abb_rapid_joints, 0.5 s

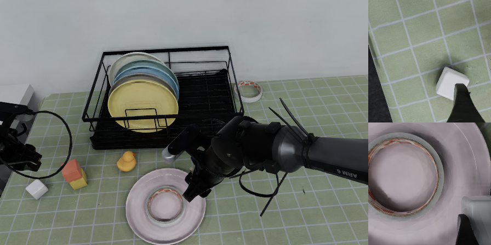R joints 45 112 -74 -2 36 -4, 314 7 73, 21 25 -94, 76 -64 0, 43. L joints 19 97 -63 -10 48 36, 342 391 113, 21 -4 -98, -25 -97 -1, 35. Camera 25 23 599, 66 3 -75, 0 -100 -4
T_ROB_R: MoveAbsJ [45.2,111.8,-73.8,-1.7,36.1,-4.3], vmax, fine, tool0;
T_ROB_R: g_MoveTo 43.5;
T_ROB_L: MoveAbsJ [18.9,96.9,-63.3,-10.0,48.4,36.4], vmax, fine, tool0;
T_ROB_L: g_MoveTo 35.4;

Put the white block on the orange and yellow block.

T_ROB_R: MoveAbsJ [56.1,119.3,-81.4,-7.4,33.4,6.4], vmax, fine, tool0;
T_ROB_R: g_MoveTo 0.0;
T_ROB_L: MoveAbsJ [24.9,108.2,-58.0,-19.0,39.1,74.7], vmax, fine, tool0;
T_ROB_L: g_MoveTo 63.4;
